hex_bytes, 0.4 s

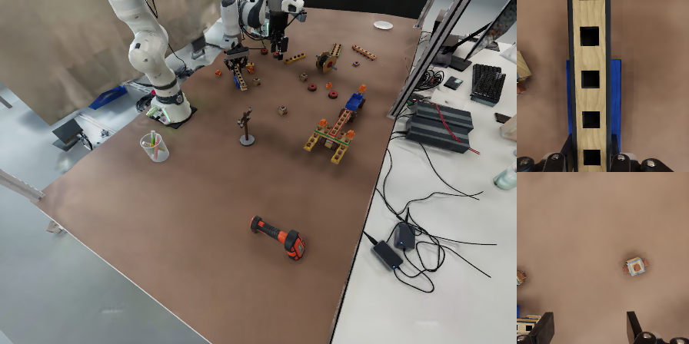R 75 497 977, 0 100 0, 39 0 -92, 69. L -135 711 1196, 2 100 2, -95 2 -31, 32. Camera 765, -1 83 56, 100 2 0

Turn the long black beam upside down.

7FC7FA7FE7FC80580D3867FD7FE7FF8077EA7FCFFF
